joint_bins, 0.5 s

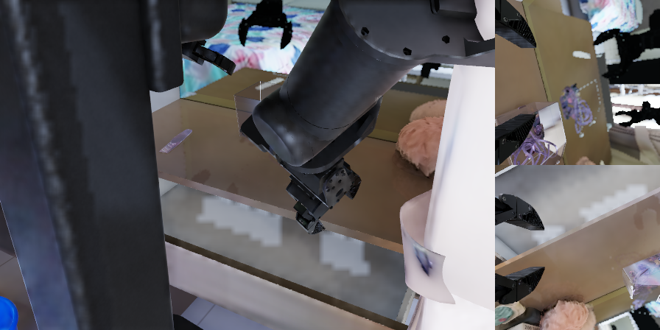R joints 74 -41 14 -129 41 22 -16, 88 -239 178, 68 13 -72, 71 -35 61, 63. L joints 32 13 1 -139 8 46 -2, 376 223 272, 81 -13 -58, -17 -98 -2, 105. Camera -518 -497 604, 72 51 -47, 58 -82 0

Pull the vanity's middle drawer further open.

130 130 155 152 180 152 119 149 128 128 128 128 128 128 128 255
